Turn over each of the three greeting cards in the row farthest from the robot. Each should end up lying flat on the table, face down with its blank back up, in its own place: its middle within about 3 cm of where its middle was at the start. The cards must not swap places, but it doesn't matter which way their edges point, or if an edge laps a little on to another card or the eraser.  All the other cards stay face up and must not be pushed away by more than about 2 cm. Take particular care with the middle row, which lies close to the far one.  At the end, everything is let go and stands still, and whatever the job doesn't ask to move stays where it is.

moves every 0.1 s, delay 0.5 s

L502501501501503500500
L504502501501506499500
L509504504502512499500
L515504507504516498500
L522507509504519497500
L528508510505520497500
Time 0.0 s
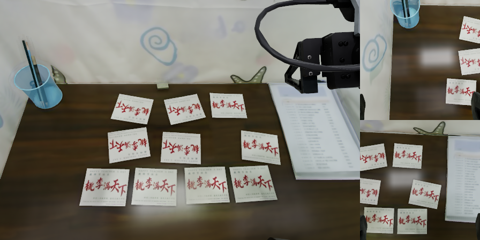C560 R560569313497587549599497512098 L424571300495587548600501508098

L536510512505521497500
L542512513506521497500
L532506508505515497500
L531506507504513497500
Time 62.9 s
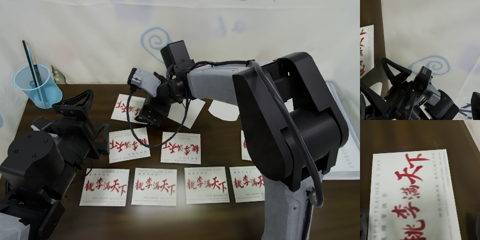C560 R480642345433573515518496598098 L460611322518524595486405527098

R499499498
hold
hold
hold
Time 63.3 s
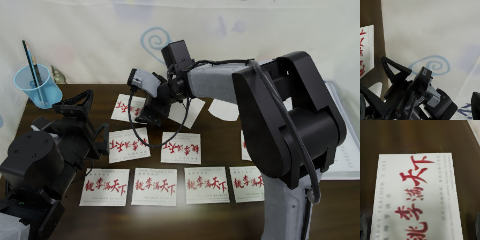C560 R480643344431571512515498599098 L460611322518524595486405527098

hold
R500503501
R500506500
R500508500
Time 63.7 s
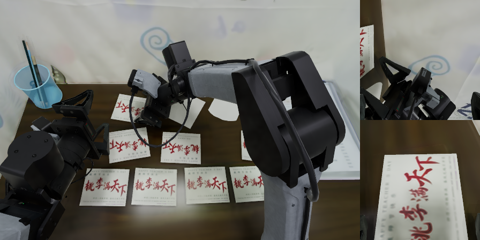C560 R479643343430571510513499599098 L460611322518524595486405527098

R500510500
R500512500
R500512499
R501510498
R501507497
R501505497
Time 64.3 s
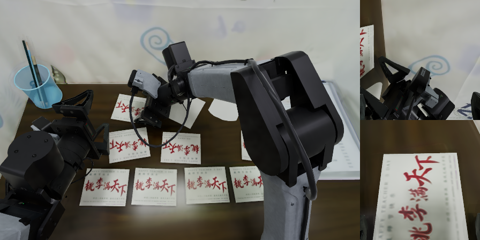C560 R479644344430570510514499599098 L460611322518524595486405527098

R501505497
R501505497
R501505497
R502506496
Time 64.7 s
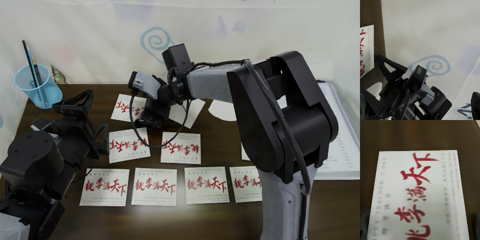C560 R479645344430570511514499599098 L460611322518524595486405527098

R502506496
R502506496
R501504497
R501503498
R501502499
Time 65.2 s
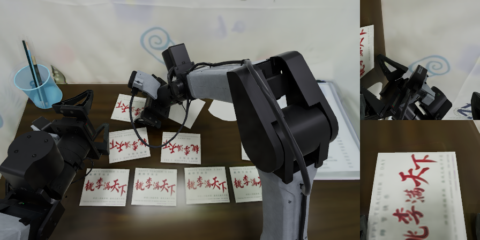C560 R479645345429570511514498599098 L460611322518524595486405527098

hold
hold
R500501500500500499495
R500501500500500499495
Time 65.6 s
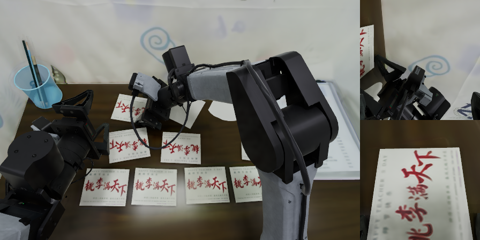C560 R479646344430570510514499599098 L460611322518524595486405527098

R501501500500501500495
R501501500500501500495
R501501500500500499495
R501501500500500499495
R501501500500500499495
R501501500500500499495
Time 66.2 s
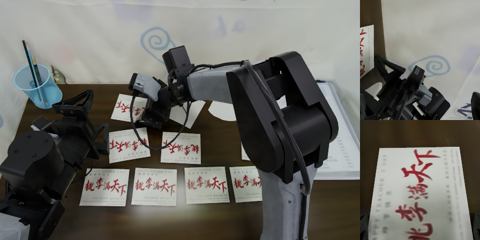C560 R479646344430570511514499599092 L460611322518524595486405527098

R501501500500500499495
R501501500500500499508
hold
hold
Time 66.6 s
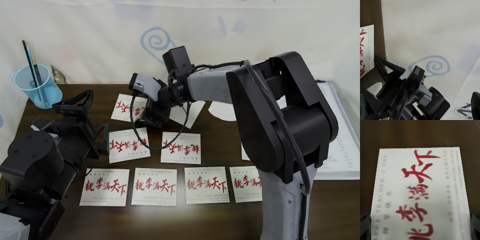C560 R479646344430570511514499599088 L460612322518524595486405527098

hold
R499493502502500501500 L501500500
R499486504503500501500
R499484502500502502500 L502500500
